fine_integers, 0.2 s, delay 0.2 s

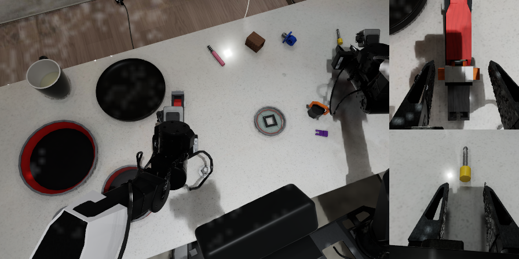R 449 -565 28, 80 -42 -43, -46 -89 0, 34. L 399 6 69, 65 -28 -71, -40 -92 0, 53. Camera 186 51 718, 29 -13 -95, -41 -91 0
44884,-56483,2801,23850,-5813,15136,3407,39943,585,6918,27130,-5660,11224,5318

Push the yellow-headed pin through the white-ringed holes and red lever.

46364,-57218,1880,23905,-5735,15152,3468,39952,578,6910,27113,-5669,11238,5376
